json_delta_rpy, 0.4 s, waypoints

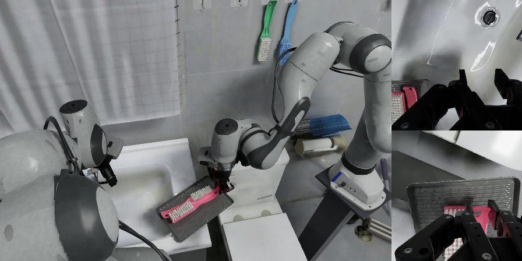R 207 43 52, 0 0 -100, -100 -5 0, 24. L 365 397 182, 2 -6 -100, 100 10 2, 40. Camera -257 423 966, 61 -36 -71, -51 -86 0

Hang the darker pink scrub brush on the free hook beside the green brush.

{"right": {"position": {"x": 36.3, "y": -39.2, "z": 151.9}, "rotation": {"roll": -7.6, "pitch": -4.4, "yaw": 9.8}, "grip": 0.00}, "left": {"position": {"x": -0.1, "y": 0.1, "z": 0.0}}}
